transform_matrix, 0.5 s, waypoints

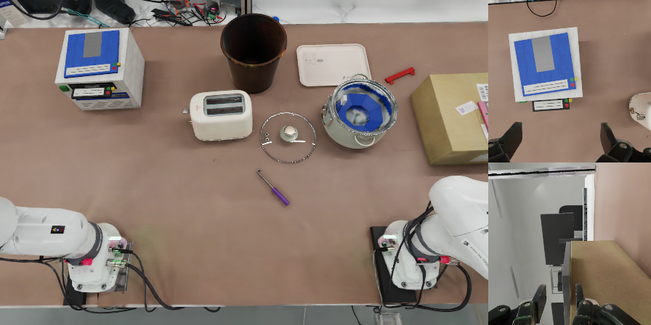R 310 -979 148, 97 25 1, 1 0 -100, 36. L 572 491 513, 12 4 -99, -3 -100 -4, 85. Camera -94 17 1061, 35 0 -94, -1 -100 -1
right matrix: 0.249 0.007 0.968 0.310 -0.968 0.003 0.249 -0.979 -0.001 -1.000 0.007 0.148; gripper: 0.036
left matrix: 0.993 -0.025 0.120 0.572 -0.030 -0.999 0.039 0.491 0.118 -0.042 -0.992 0.513; gripper: 0.085

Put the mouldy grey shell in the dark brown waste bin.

right matrix: 0.249 -0.006 0.969 0.315 -0.969 0.004 0.249 -0.976 -0.006 -1.000 -0.005 0.146; gripper: 0.035
left matrix: 0.992 -0.025 0.120 0.572 -0.030 -0.999 0.039 0.491 0.119 -0.042 -0.992 0.513
